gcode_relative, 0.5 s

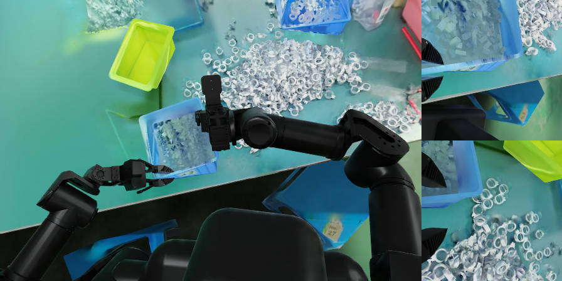R 451 130 126, 52 24 -82, 20 -97 -15, 54. L 252 267 63, 14 -67 -73, -99 -16 -5, 15. Camera 129 3 909, 28 15 -95, 5 -99 -14

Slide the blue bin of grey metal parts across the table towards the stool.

T1 G91 G1 X11.6 Y16.7 Z-15.2 A-0.7 B-0.4 C4.6 S53.1
T2 G91 G1 X-0.2 Y-0.8 Z-1.0 A-0.1 B0.2 C0.8 S37.7
